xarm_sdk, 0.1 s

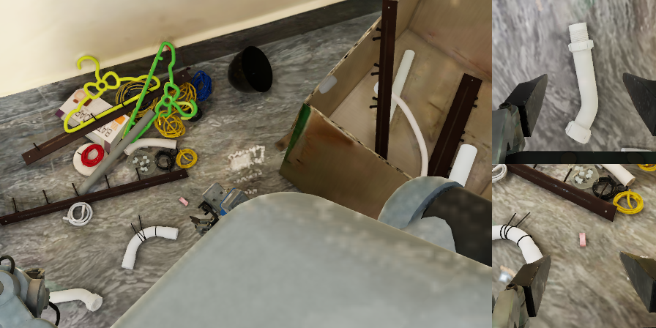R 357 -181 100, 67 6 -74, 8 -100 -2, 64. L 460 178 91, 20 3 -98, 68 -73 12, 66. Camera 58 -1 1202, 25 -27 -93, -72 -69 0
right.set_servo_cartesian([356.9, -181.1, 100.5, -178.7, -42.6, 3.6])
right.set_gripper_position(535)
left.set_servo_cartesian([459.9, 178.0, 90.8, 172.9, -9.6, 44.1])
left.set_gripper_position(553)

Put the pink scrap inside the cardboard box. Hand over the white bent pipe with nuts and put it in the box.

right.set_servo_cartesian([365.7, -177.7, 81.0, -179.8, -40.1, 3.3])
right.set_gripper_position(434)
left.set_servo_cartesian([465.8, 175.8, 88.2, 175.1, -5.3, 46.8])
left.set_gripper_position(487)
